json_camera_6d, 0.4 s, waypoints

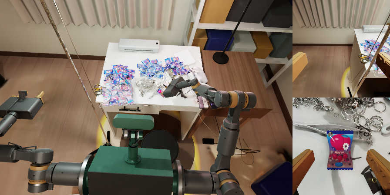R 126 -50 1248, -50 14 85, 56 -70 44, 54. L -536 -19 855, 4 -61 79, 100 5 -2, 72. Camera 1091, 2 -52 -85
{"right": {"position": [0.126, -0.050, 1.248], "rotation": [-0.661, -0.700, -0.272, 0.560, -0.700, 0.444], "gripper": 0.054}, "left": {"position": [-0.536, -0.019, 0.855], "rotation": [0.027, -0.792, -0.610, 0.999, 0.046, -0.016], "gripper": 0.072}}

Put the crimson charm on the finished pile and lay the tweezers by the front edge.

{"right": {"position": [0.115, -0.032, 1.286], "rotation": [-0.664, -0.695, -0.274, 0.552, -0.704, 0.447], "gripper": 0.054}, "left": {"position": [-0.536, -0.019, 0.854], "rotation": [0.026, -0.791, -0.611, 0.999, 0.046, -0.016], "gripper": 0.072}}
